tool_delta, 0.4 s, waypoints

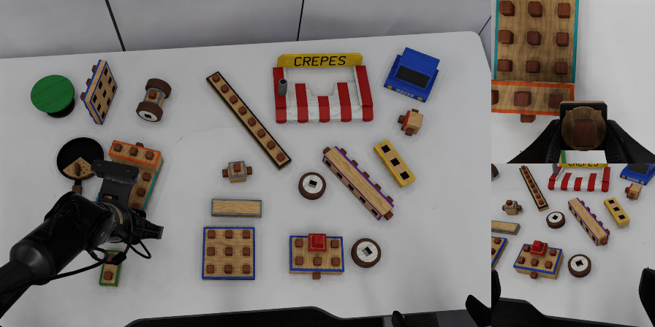R 251 703 92, -22 51 83, 97 9 21, 99. L -197 840 259, 6 96 28, 98 0 -21, 30. Camera 940, 0 92 40, 100 0 0

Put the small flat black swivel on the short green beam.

R500500500 L456474503502503488470
